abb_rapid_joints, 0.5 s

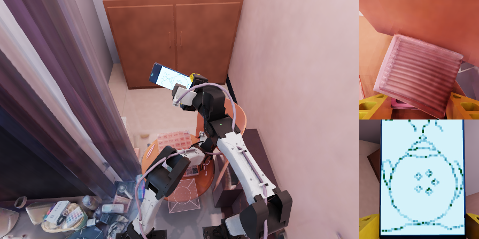R joints 16 82 84 -8 -5 -63, 442 -41 432, 93 36 -10, 25 -40 88, 75. L joints -43 123 76 -9 -21 -24, 409 -123 18, 64 -10 -77, -20 -98 -5, 48. Camera -111 17 894, 65 -3 -76, -6 -100 -2
T_ROB_R: MoveAbsJ [15.6,81.7,83.7,-8.2,-5.3,-63.3], vmax, fine, tool0;
T_ROB_R: g_MoveTo 75.1;
T_ROB_L: MoveAbsJ [-43.3,123.1,76.3,-8.7,-21.1,-24.1], vmax, fine, tool0;
T_ROB_L: g_MoveTo 47.8;

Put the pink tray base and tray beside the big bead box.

T_ROB_R: g_MoveTo 33.7;
T_ROB_L: MoveAbsJ [-43.7,118.5,76.0,-10.5,-21.0,-24.1], vmax, fine, tool0;
T_ROB_L: g_MoveTo 44.6;
